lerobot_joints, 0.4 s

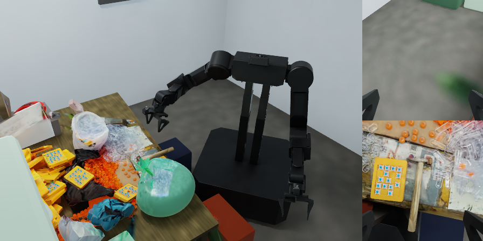R joints 30 44 -30 -121 -43 -33 82, 341 -500 209, 34 -21 -92, -51 -86 0, 100. L joints 6 -10 0 85 1 -1 -35, 609 279 78, 83 9 -55, 1 -99 -15, 99. Torso joints 200. Base. Camera 1648 96 1222, -78 -26 -56, -32 95 0
{"right_j1.pos": 29.6, "right_j2.pos": 43.7, "right_j3.pos": -30.2, "right_j4.pos": -121.5, "right_j5.pos": -43.2, "right_j6.pos": -32.9, "right_j7.pos": 81.9, "right_grip.pos": 100, "left_j1.pos": 6.1, "left_j2.pos": -9.7, "left_j3.pos": -0.1, "left_j4.pos": 85.2, "left_j5.pos": 0.9, "left_j6.pos": -0.5, "left_j7.pos": -35.0, "left_grip.pos": 99, "t1.pos": 200.0, "forward.pos": 0.0, "left.pos": 0.0, "turn_left.pos": 0.0}

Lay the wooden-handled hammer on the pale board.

{"right_j1.pos": 29.6, "right_j2.pos": 43.7, "right_j3.pos": -30.2, "right_j4.pos": -121.5, "right_j5.pos": -43.2, "right_j6.pos": -32.9, "right_j7.pos": 81.9, "right_grip.pos": 100, "left_j1.pos": 6.1, "left_j2.pos": -9.7, "left_j3.pos": -0.1, "left_j4.pos": 85.2, "left_j5.pos": 0.9, "left_j6.pos": -0.5, "left_j7.pos": -35.0, "left_grip.pos": 99, "t1.pos": 200.0, "forward.pos": 18.9, "left.pos": -3.3, "turn_left.pos": 0.0}
